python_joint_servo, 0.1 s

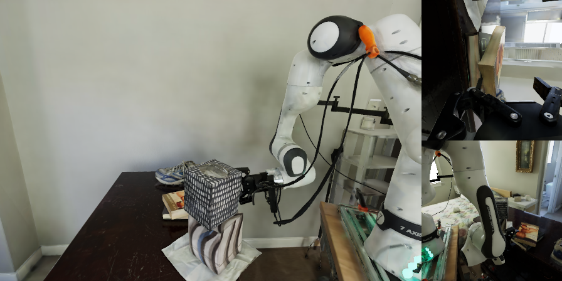R joints -27 31 -7 -145 124 103 -85, 505 -97 86, 89 38 -23, 21 10 97, 88. Camera 327 574 477, 34 -90 -27, -93 -36 5
arm.servo_j([-0.463, 0.547, -0.114, -2.536, 2.158, 1.789, -1.489])
arm.gripper.move(0.088)

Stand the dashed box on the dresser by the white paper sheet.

arm.servo_j([-0.479, 0.560, -0.116, -2.529, 2.117, 1.762, -1.487])
arm.gripper.move(0.089)
